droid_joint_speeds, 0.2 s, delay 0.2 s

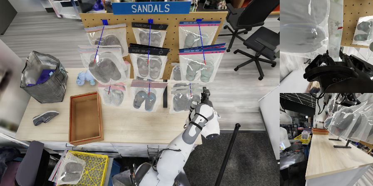R joints -58 -10 1 -119 96 150 -18, 412 -544 456, 87 -43 -24, 22 -8 97, 46. Camera 10 -1 1447, 48 -12 -87, -35 -94 -6

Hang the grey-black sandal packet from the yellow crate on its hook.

[0.02, 0.08, 0.02, 0.07, 0.02, 0.03, -0.01, 0.93]
